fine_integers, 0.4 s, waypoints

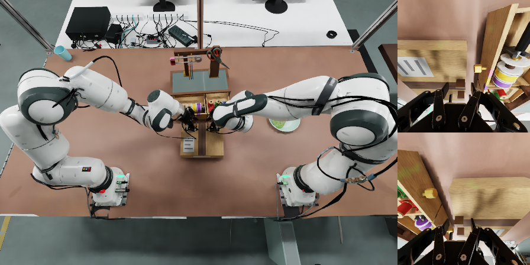R 308 -34 86, 0 49 -87, -100 1 0, 62. L 310 33 89, 0 -50 -87, 100 -1 0, 63. Camera -110 8 1027, 37 1 -93, 0 -100 -1
30850,-3419,8640,-19185,19421,5098,6179,30970,3263,8938,19368,19160,-5165,6287

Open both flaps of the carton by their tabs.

31023,-3561,8836,-19155,19427,5107,6169,31015,3193,9005,19326,19209,-5178,6233
